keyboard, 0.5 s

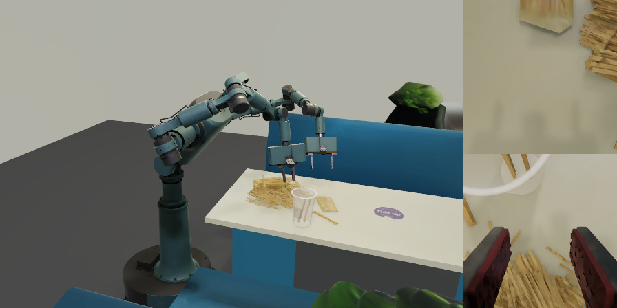R 244 692 1587, 10 96 -25, -98 6 -18, 30. L 443 741 1850, 1 87 -49, -100 0 -3, 86. Base. Camera 865, 0 34 94, 100 0 0

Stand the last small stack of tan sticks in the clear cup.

R> a47 f31 w85 i31 e6 j3 x1 L> x1
